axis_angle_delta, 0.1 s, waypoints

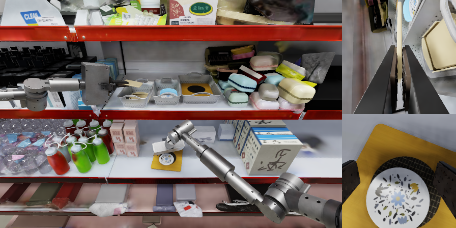R 711 35 46, 54 14 -83, 27 -96 1, 77. L 723 199 440, 65 -71 -26, -17 19 -97, 3. Base. Camera 77 1 715, 83 0 -55, 0 -100 0

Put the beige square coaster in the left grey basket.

right position: 0.0 0.0 0.0; rotation: 0.51 0.14 0.85 0.2; gripper: 7.8
left position: 2.8 -0.1 -0.1; rotation: 0.92 0.39 0.04 0.7; gripper: 0.0
base: 0.0 0.0 -0.1
